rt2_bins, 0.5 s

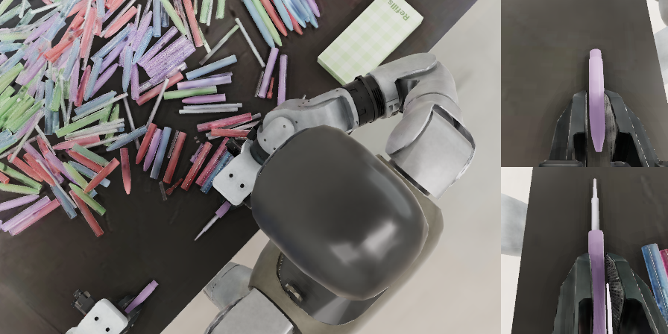R 144 37 11, -3 71 -70, 100 4 0, 10. L 135 235 10, 3 -77 -64, -100 -4 1, 11. Camera 38 99 1057, 12 -11 -99, -70 -71 0

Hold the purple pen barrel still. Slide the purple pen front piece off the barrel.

0 128 128 128 128 128 128 243 128 128 128 128 128 128 245
